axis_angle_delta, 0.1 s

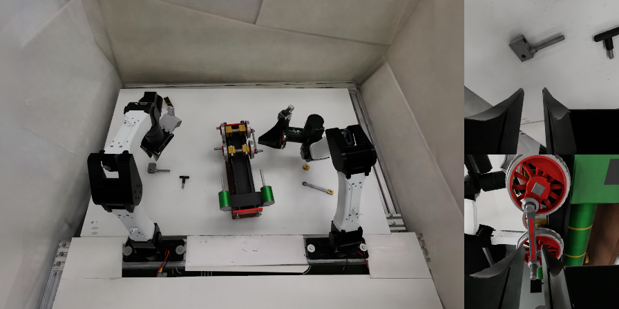R 373 -73 135, 16 99 0, 0 0 -100, 21. L 316 325 123, 14 6 -99, -52 -85 -12, 23. Camera -178 44 953, 51 0 -86, -1 -100 0

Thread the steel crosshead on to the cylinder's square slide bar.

right position: 2.8 -3.1 1.4; rotation: -0.48 -0.21 -0.85 15.8; gripper: 2.1
left position: -0.6 -0.1 -1.9; rotation: 0.18 0.44 -0.88 27.6; gripper: 2.3
